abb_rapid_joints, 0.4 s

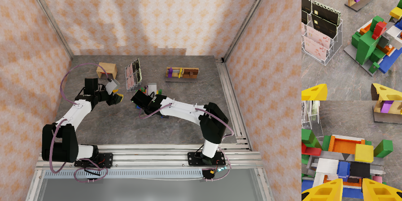R joints 58 103 78 -40 42 48, 306 -13 153, 73 -8 -68, -2 -100 10, 22. L joints 0 76 46 -14 38 30, 336 178 157, 51 -65 -57, -78 -63 2, 48. Camera -164 10 953, 49 -1 -87, -1 -100 1
T_ROB_R: MoveAbsJ [58.4,102.6,77.8,-40.1,41.6,47.6], vmax, fine, tool0;
T_ROB_R: g_MoveTo 21.8;
T_ROB_L: MoveAbsJ [-0.2,76.3,45.5,-14.2,37.8,30.1], vmax, fine, tool0;
T_ROB_L: g_MoveTo 47.9;

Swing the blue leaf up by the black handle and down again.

T_ROB_R: MoveAbsJ [58.5,87.5,63.6,-29.1,36.7,18.5], vmax, fine, tool0;
T_ROB_R: g_MoveTo 27.4;
T_ROB_L: MoveAbsJ [1.3,96.5,63.2,-36.6,55.2,62.4], vmax, fine, tool0;
T_ROB_L: g_MoveTo 54.4;
